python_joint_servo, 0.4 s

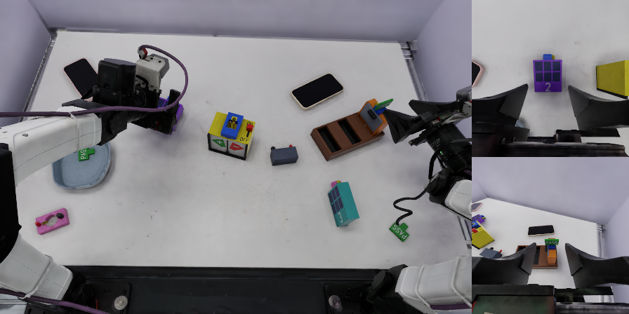R joints -32 93 31 63 -55 1, 390 -381 159, 92 40 2, 40 -92 0, 68. L joints -14 100 58 -1 5 5, 427 186 67, 68 -26 -68, -36 -93 -1, 95. Camera -2 8 698, 44 -3 -90, 0 -100 3
right.servo_j([-0.557, 1.625, 0.540, 1.103, -0.964, 0.012])
right.gripper.move(0.068)
left.servo_j([-0.244, 1.748, 1.013, -0.021, 0.092, 0.082])
left.gripper.move(0.095)

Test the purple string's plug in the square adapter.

right.servo_j([-0.560, 1.625, 0.540, 1.102, -0.967, 0.012])
left.servo_j([-0.244, 1.755, 1.008, -0.012, 0.090, 0.078])
